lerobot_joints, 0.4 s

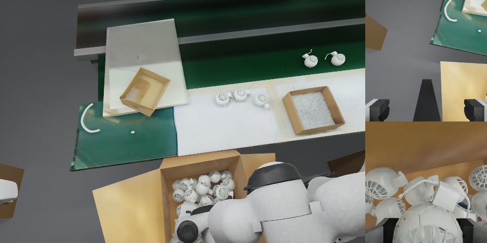R joints 79 67 1 -108 -8 175 69, 79 44 -71, -1 0 -100, 89 -45 -1, 60. L joints 0 -39 -1 -159 0 119 45, 325 470 438, 0 1 -100, -2 -100 -1, 78. Camera 152 35 1006, 34 -13 -93, -36 -93 0
{"right_j1.pos": 78.7, "right_j2.pos": 67.4, "right_j3.pos": 1.5, "right_j4.pos": -107.6, "right_j5.pos": -8.2, "right_j6.pos": 174.6, "right_j7.pos": 69.0, "right_grip.pos": 77, "left_j1.pos": -0.3, "left_j2.pos": -39.2, "left_j3.pos": -0.7, "left_j4.pos": -158.9, "left_j5.pos": 0.1, "left_j6.pos": 119.4, "left_j7.pos": 44.9, "left_grip.pos": 100}

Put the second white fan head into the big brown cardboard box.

{"right_j1.pos": 79.6, "right_j2.pos": 71.1, "right_j3.pos": 0.6, "right_j4.pos": -103.8, "right_j5.pos": -8.5, "right_j6.pos": 174.9, "right_j7.pos": 69.1, "right_grip.pos": 68, "left_j1.pos": -0.3, "left_j2.pos": -39.2, "left_j3.pos": -0.7, "left_j4.pos": -158.9, "left_j5.pos": 0.1, "left_j6.pos": 119.4, "left_j7.pos": 44.9, "left_grip.pos": 100}
